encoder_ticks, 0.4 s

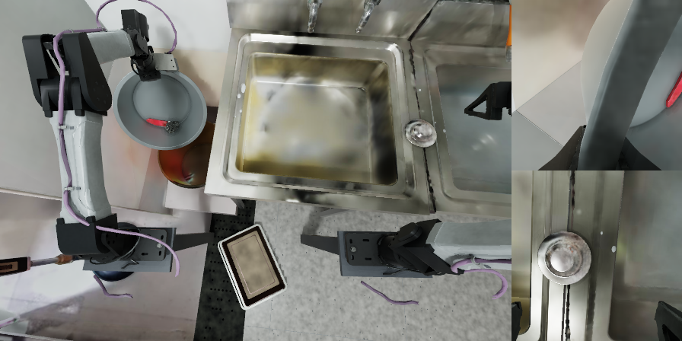R joints -39 95 76 -57 -12 -37, 295 -506 303, 30 1 -95, 0 -100 -1, 89. L joints 4 161 122 -27 -15 80, 592 396 62, 38 29 -88, -86 -23 -45, 14. Camera 38 -4 712, 27 1 -96, 2 -100 -1
1600,3134,2915,1399,1917,1622,89,2092,3876,3436,1744,1872,2956,14

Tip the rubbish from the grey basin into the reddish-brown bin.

1600,3134,2915,1399,1917,1622,90,2092,3867,3429,1749,1872,2955,0
